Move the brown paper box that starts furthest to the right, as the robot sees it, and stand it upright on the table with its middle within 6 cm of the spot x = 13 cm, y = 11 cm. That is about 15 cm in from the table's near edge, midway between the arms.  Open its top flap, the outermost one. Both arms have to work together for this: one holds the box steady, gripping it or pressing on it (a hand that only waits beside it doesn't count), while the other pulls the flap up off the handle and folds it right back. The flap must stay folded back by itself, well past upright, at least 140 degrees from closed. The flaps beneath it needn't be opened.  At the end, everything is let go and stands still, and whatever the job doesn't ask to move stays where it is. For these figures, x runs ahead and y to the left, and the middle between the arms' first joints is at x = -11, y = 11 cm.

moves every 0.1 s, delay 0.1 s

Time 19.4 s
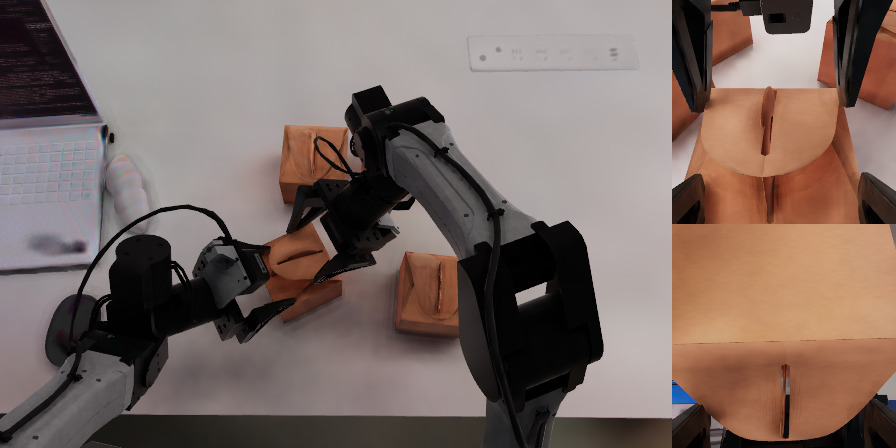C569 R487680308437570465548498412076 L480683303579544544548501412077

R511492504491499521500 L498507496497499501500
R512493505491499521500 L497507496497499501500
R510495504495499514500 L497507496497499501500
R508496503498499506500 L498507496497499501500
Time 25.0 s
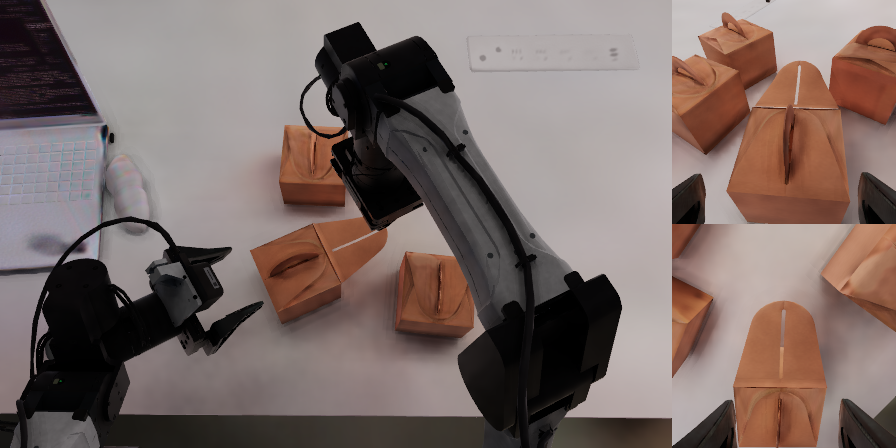C569 R509663319499600497549498413051 L470669298578533554554509416077

R499501504 L505487499505505497500
R499500502 L503494498502503498500
L501498499
hold
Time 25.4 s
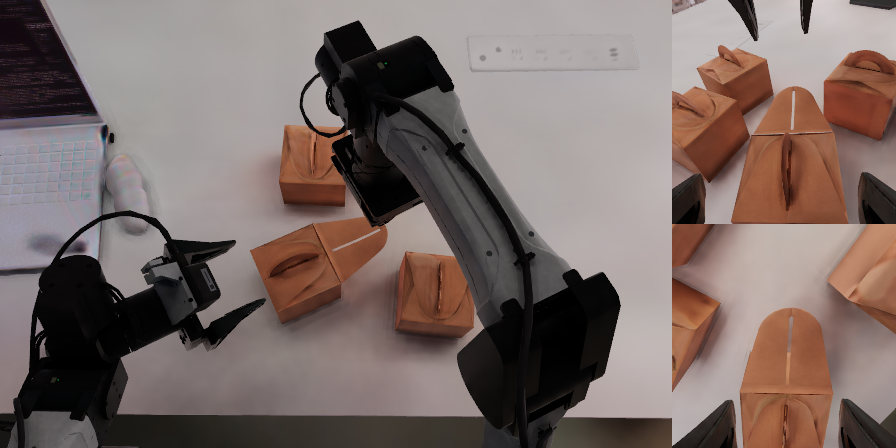C569 R509663320500600499549499413051 L472664298581527551550513414077

hold
L499502501
L499502501
L499502501
L499502501
L500502500
hold
hold
L499502501
L499502501
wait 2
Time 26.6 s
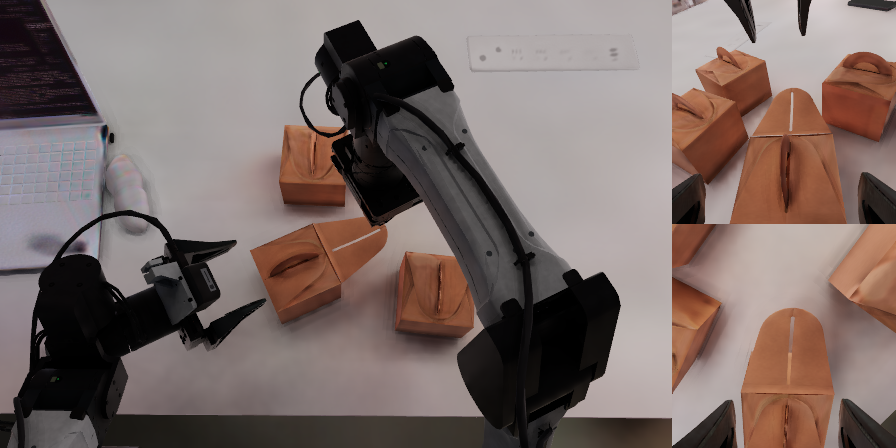C569 R509663320500600499549500413051 L472664298582527551550512414077

hold
hold
hold
hold
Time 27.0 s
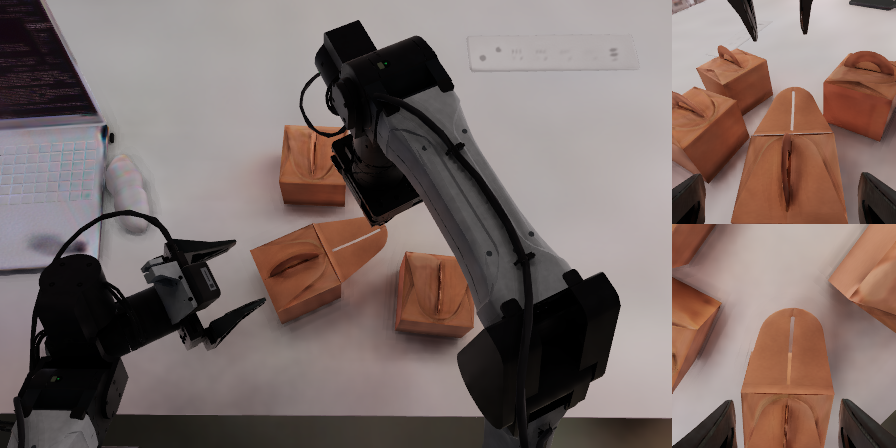C569 R509663320500600499549500413051 L472664298581527551550512414077

hold
hold
hold
hold
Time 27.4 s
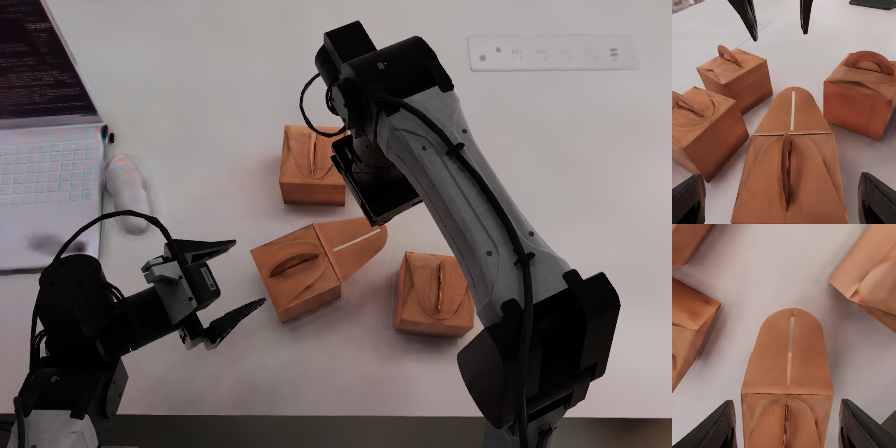C569 R509663320500600499549500413051 L472664298581527551550512414077

done
